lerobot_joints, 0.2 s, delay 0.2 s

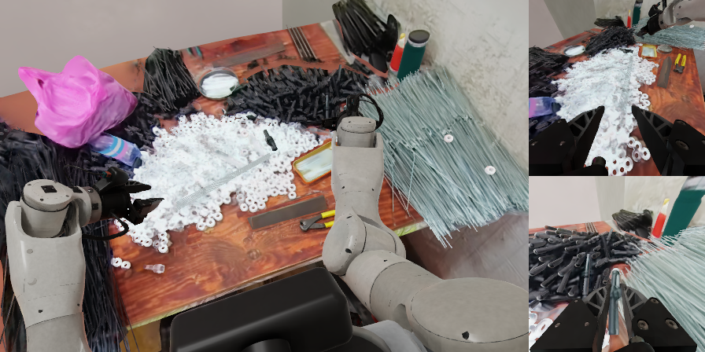R joints -48 -91 130 -45 -30 23 4, 660 -414 43, 77 -31 -56, -37 -93 0, 15. L joints 62 -68 -84 -78 20 29 -77, 529 147 122, 34 -66 -67, -89 -46 0, 45. Camera 0 4 882, 54 -13 -83, -30 -95 -4
{"right_j1.pos": -47.6, "right_j2.pos": -90.8, "right_j3.pos": 129.8, "right_j4.pos": -45.1, "right_j5.pos": -29.9, "right_j6.pos": 23.3, "right_j7.pos": 4.5, "right_grip.pos": 18, "left_j1.pos": 62.4, "left_j2.pos": -67.9, "left_j3.pos": -84.3, "left_j4.pos": -78.1, "left_j5.pos": 19.8, "left_j6.pos": 28.5, "left_j7.pos": -77.3, "left_grip.pos": 55}

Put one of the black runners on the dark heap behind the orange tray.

{"right_j1.pos": -45.7, "right_j2.pos": -88.9, "right_j3.pos": 130.4, "right_j4.pos": -39.2, "right_j5.pos": -29.2, "right_j6.pos": 20.1, "right_j7.pos": 3.4, "right_grip.pos": 0, "left_j1.pos": 62.4, "left_j2.pos": -67.9, "left_j3.pos": -84.3, "left_j4.pos": -78.1, "left_j5.pos": 19.8, "left_j6.pos": 28.5, "left_j7.pos": -77.3, "left_grip.pos": 56}
